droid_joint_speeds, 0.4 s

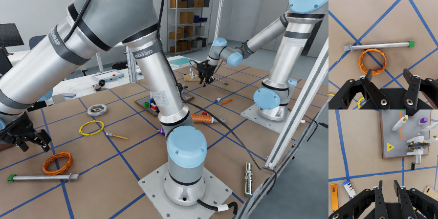R joints 90 -94 137 -152 -92 -88, 434 -243 105, 29 -3 -96, 96 -2 29, 32. L joints -34 -109 -103 -58 86 276, 441 758 102, 5 -4 -100, 66 75 0, 84. Camera -235 641 579, 66 -52 -54, -63 -78 -1

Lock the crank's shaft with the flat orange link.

[-0.18, -0.46, 0.26, 0.56, 0.02, -0.09, 0.64, 0.00, 0.00, 0.00, 0.00, 0.00, 0.00, 0.04]
